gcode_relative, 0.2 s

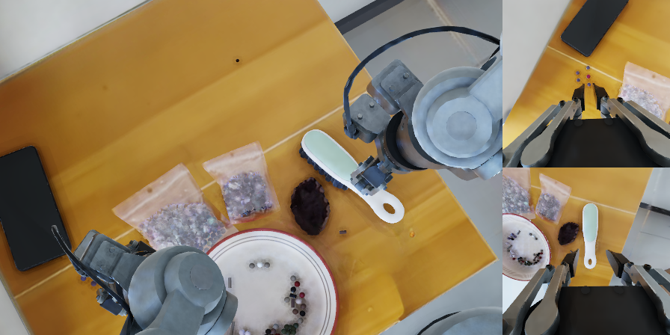R 324 -186 109, 15 -1 -99, -9 -100 0, 53. L 513 127 28, 41 8 -91, 18 -98 -1, 15. Camera 256 143 1139, 18 -22 -96, -77 -63 0

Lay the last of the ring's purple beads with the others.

T1 G91 G1 X0.0 Y0.0 Z0.0 A0.0 B0.0 C0.0 S54.3
T2 G91 G1 X-0.8 Y-2.2 Z20.5 A0.0 B0.0 C0.0 S15.5
